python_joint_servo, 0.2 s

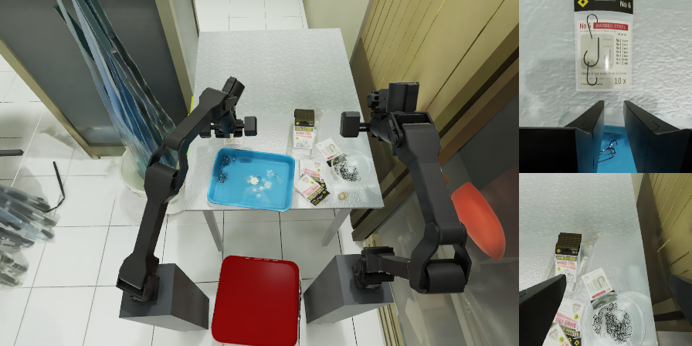R joints 0 70 73 -44 1 1, 352 -316 281, 75 -3 -66, -3 -100 0, 86. L joints -28 140 129 -63 -1 -24, 478 64 68, 24 -11 -96, -7 -99 10, 15. Camera -161 8 912, 50 -3 -87, -5 -100 1
right.servo_j([-0.008, 1.229, 1.278, -0.773, 0.016, 0.015])
right.gripper.move(0.086)
left.servo_j([-0.481, 2.452, 2.251, -1.108, -0.012, -0.420])
left.gripper.move(0.015)

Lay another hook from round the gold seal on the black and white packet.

left.servo_j([-0.572, 2.421, 2.246, -1.217, -0.017, -0.548])
left.gripper.move(0.021)
